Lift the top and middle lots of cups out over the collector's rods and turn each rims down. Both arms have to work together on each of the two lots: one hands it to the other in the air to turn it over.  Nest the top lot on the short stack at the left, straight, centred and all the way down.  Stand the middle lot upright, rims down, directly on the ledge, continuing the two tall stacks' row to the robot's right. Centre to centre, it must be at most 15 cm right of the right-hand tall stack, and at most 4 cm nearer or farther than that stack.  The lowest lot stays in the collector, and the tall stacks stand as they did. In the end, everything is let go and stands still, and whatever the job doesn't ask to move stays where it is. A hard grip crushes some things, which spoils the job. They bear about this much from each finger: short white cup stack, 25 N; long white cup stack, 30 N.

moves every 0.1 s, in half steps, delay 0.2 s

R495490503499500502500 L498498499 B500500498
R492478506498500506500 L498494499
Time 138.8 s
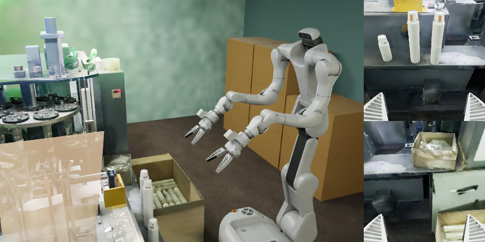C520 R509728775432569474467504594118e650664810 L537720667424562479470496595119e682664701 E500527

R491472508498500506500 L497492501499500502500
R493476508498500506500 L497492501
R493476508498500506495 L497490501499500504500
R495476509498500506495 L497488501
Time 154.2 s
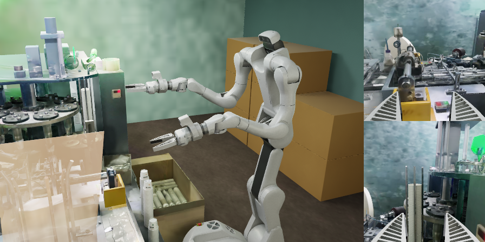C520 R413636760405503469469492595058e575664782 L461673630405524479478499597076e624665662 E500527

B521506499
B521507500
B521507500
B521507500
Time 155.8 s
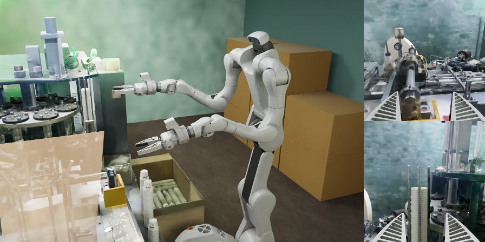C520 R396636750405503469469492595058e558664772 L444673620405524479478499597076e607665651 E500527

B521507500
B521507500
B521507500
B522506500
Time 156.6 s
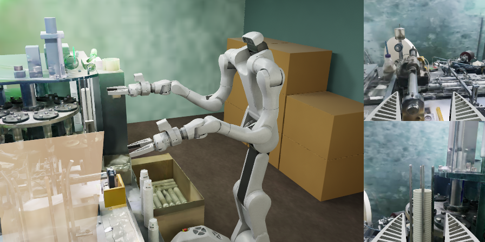C520 R388636744405503469469492595058e550664767 L436673615405524479478499597076e599665646 E500527

B511504500
B507503500
hold
hold
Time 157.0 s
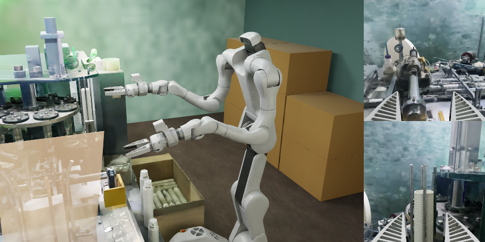C520 R384636742405503469469492595058e546664765 L432673613405524479478499597076e595665644 E500527

hold
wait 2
R486500498500498500500
R475500494500496500500
R471496493499494502500
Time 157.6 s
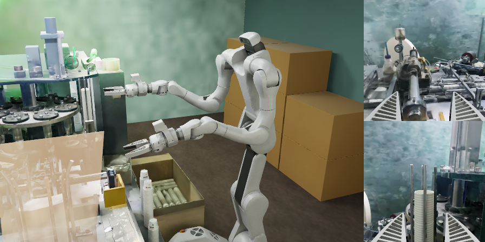C520 R384636742405503469469492595058e545664765 L432673612405524479478499597076e595665644 E500527

R471492491499494502500
R471492493
R471492493499496502500
R471494487
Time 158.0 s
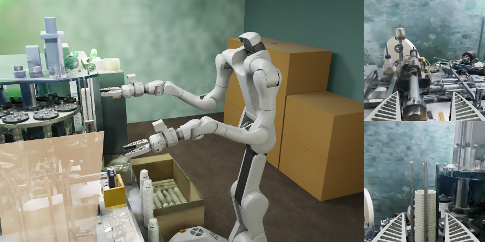C520 R378636741406504466466492594058e540662765 L432673612405524479478499597076e595665644 E500527

R471494487500494500500
R473492485500494500500
R474492488
R477494486499496502500
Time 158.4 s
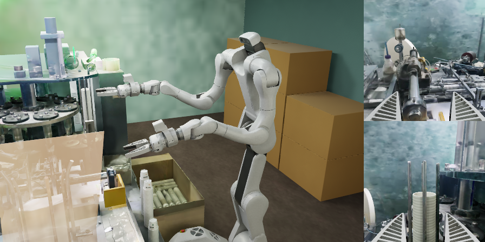C520 R373636740407504464464492593058e535660765 L432673612405524479478499597076e595665644 E500527

R481496488
R487496489
R487496488499496502495
R487496488499496502495
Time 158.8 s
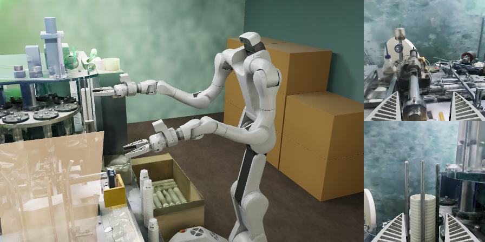C520 R369636739407503462462492592058e530659765 L432673612405524479478499597076e595665644 E500527

R487496489500498500495
R489496488
R489498488
R490500491
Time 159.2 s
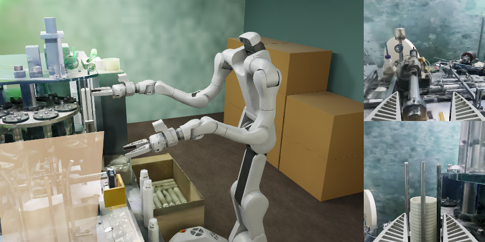C520 R366635738408503461461492592051e528657764 L432673612405524479478499597076e595665644 E500527

R490500493
R490500493
R490498493
R489498494
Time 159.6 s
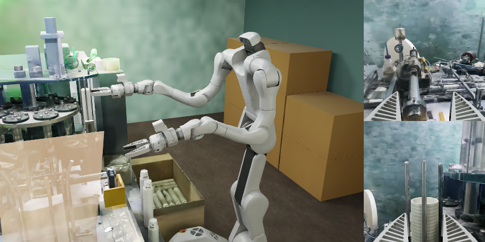C520 R364636736408503461461493592051e526656764 L432673612405524479478499597076e595665644 E500527

R489498494
R489498494
R489498494
R489498494
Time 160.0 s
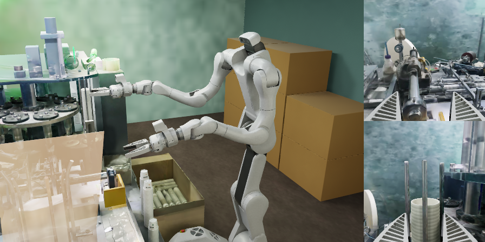C520 R363636735408503461461493592051e525656763 L432673612405524479478499597076e595665644 E500527

R489498496
R492498498
R496498499
hold
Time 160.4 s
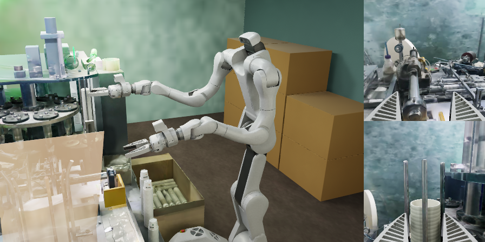C520 R361636735408503461461493592051e523655762 L432673612405524479478499597076e595665644 E500527

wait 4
R500500500500500500495
R500500500500500500495
R500500500500500500495
R500500500500500500495
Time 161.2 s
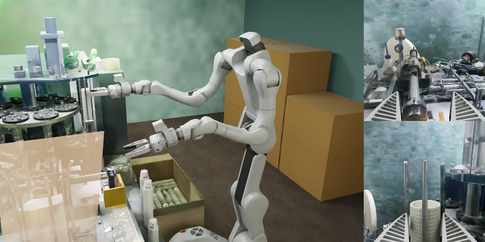C520 R361635735408503461461492592047e523655762 L432673612405524479478499597076e595665644 E500527

R500500500500500500495
R500500500500500500495
R500500500500500500495
R500500500500500500495
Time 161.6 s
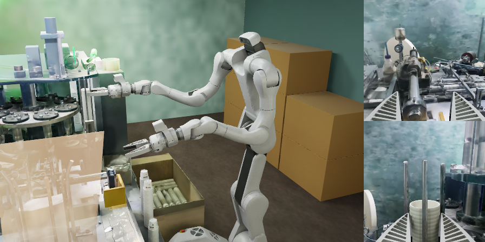C520 R361635735408503461461492592042e523655762 L432673612405524479478499597076e595665644 E500527

R500502500500500500508
hold
hold
hold
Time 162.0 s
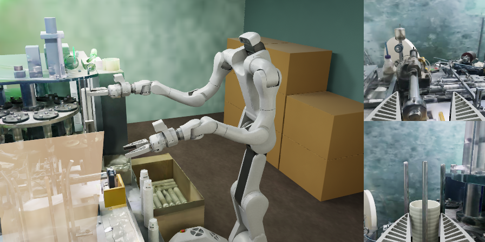C520 R361635735408503461461492592042e523655762 L432673612405524479478499597076e595665644 E500527

R499496497 L499500504504500501500
R499490497 L498498508
R499480497 L496494511510500503500
R499470497 L495492515511500504500
R499466497 L495494515511498504500
R499476497 L496496511508498502500
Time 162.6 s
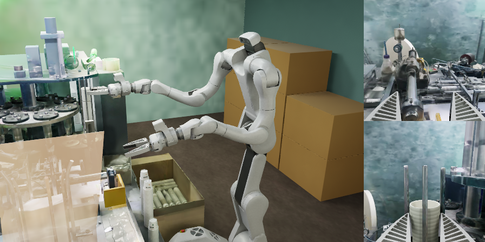C520 R361633735408503461461492592042e523654762 L431672614405523479478496597076e595666645 E500527

R499476497 L497496510508500502500
R499472496 L496496513510500503500
R499466496 L496494513512500502500
R499464496 L495494515512500502500
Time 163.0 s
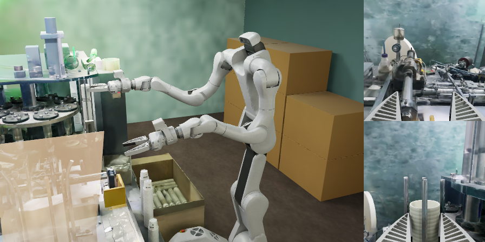C520 R361628735408503461461492592042e522654762 L430671616405523480477490597076e594666648 E500527

R499470496 L494494511508500502500
R499470496 L494494511508500502500
R499468496 L494494511510500503500
R499464496 L496492511511498504500
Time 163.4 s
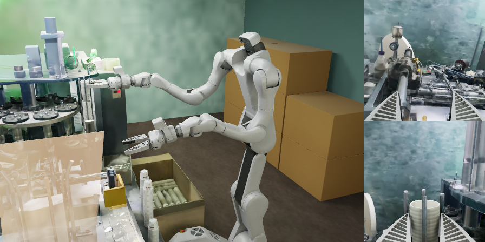C520 R361623734408503461461492592042e520652762 L430670619404523482478484596076e593666650 E500527

R499464496 L496492513511498504500e498500499
R499470496 L496496511510500501500e499500491
R499470496 L497496510506500500500
R499468496 L495494509508500502500
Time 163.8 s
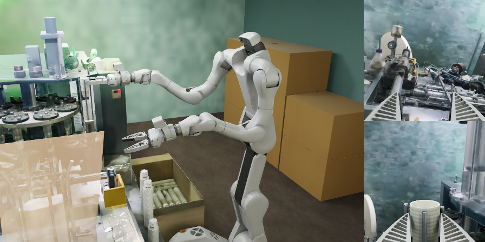C520 R361617734408503461461492592042e518651762 L429668621404522483478476595076e592666652 E500527

R499464496 L494492513511500504500
R499462496500500500507 L494492513511500504500
R499468496 L496494511510500503500e500500494
R501470496 L496494511508500502500e501500490
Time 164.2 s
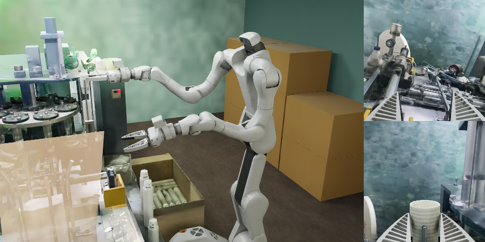C520 R361612734408503461461492592042e516649762 L428667623404522484478471593076e592666652 E500527

R501470496 L495494509508500502500
R499464496 L494490511510498503500
R499464496 L494490511510498503500
R499468496 L494490511510500503500e500500494
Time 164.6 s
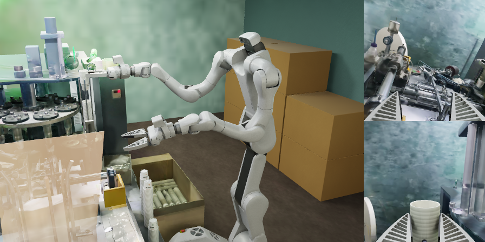C520 R361607733408504461461492592041e513647762 L428667626403521486479465591076e592666652 E500527

R501468496 L495492509508500502500e500500487
R501466496 L496492505506500502500
R499464496 L496492507507500504500
R499464496 L496492507508498502500
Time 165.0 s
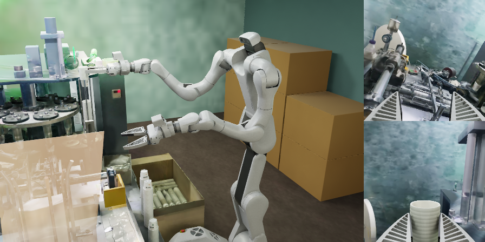C520 R361601733408504462461492592041e511645762 L427665628403521487479459589076e591666652 E500527

R500464494 L495494509508498502500
R502464492 L496496511508500502500e502500488
R502474492 L497496510506500502500e504500480
R502474494 L497498501504498501500
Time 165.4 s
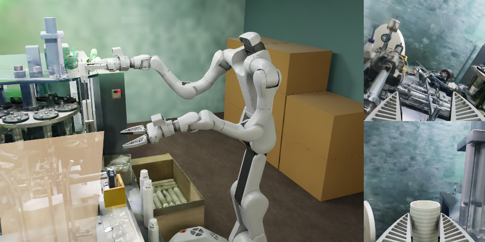C520 R361595733408503462462491592041e508643761 L426664630403520487479455587076e591666654 E500527

R500470494 L496496505506500502500
R500464492 L495494509508500502500
R502464492 L496494507508500502500
R502464492 L496494507508500502500e500500492
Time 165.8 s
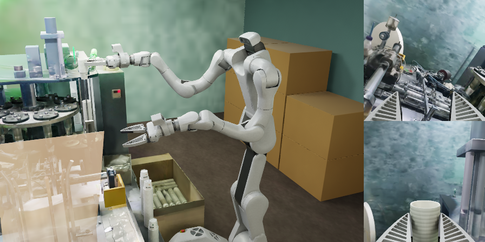C520 R361591733408503462462491592041e506640761 L426663631403519488480452585076e591666652 E500527

R502464492 L496496507508498502500e500500487
R502468492 L497496503
R507472490 L496496505506500502500
R514474483 L496494507508500502500
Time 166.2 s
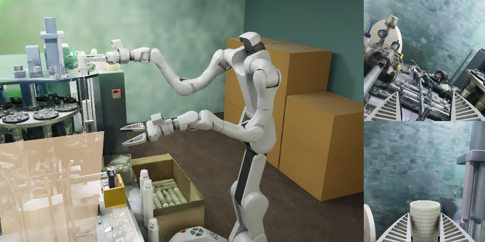C520 R361585732408503462462492592041e503637761 L425662633402518488480448583076e591666651 E500527

R517474480 L495494509510500503500
R517474478 L494494511510500503500
R517476478 L495494509510498503500e500500492
R515478479 L496494507508498502500e500500487
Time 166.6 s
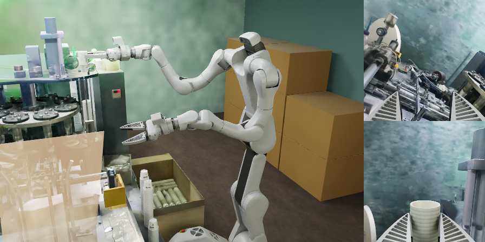C520 R364580731408503462462491592041e502635759 L425662635402518490481444581076e590666652 E500527

R517488478496498499500 L497496503506498502500
R520496475494498498500 L496494505508500502500
R522502471494496498500 L495494509508500502500
R522508471495496496500 L495496509508500502500
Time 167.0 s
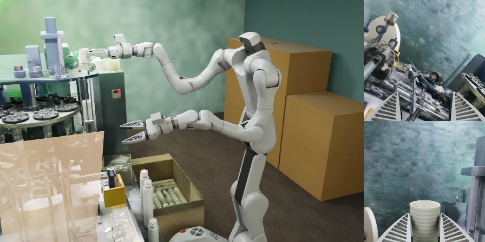C520 R367577727408503462462492592041e501635757 L424660637402517490482440578076e590666652 E500527

R523510474495498496500 L494494511510500503500e499500491
R523508474495498496500 L495492509510498503500e499500489
R517518474492498493500 L496494505508498502500
R512524474487496489500 L496494507508500502500
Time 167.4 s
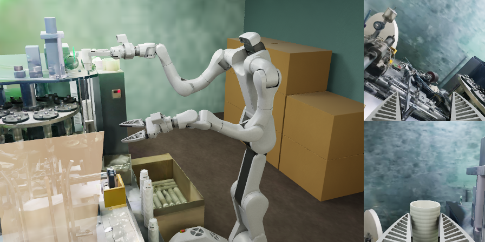C520 R371577723408502461461496592041e503636754 L423659639402516491483435574076e590666652 E500527

R512528474485496489500 L494494511510500503500
R511528478484496491500 L494494511510498503500
R511528478486496491500 L495492509510498503500e497500495
R510528482486496491500 L494494511510500503500e499500489
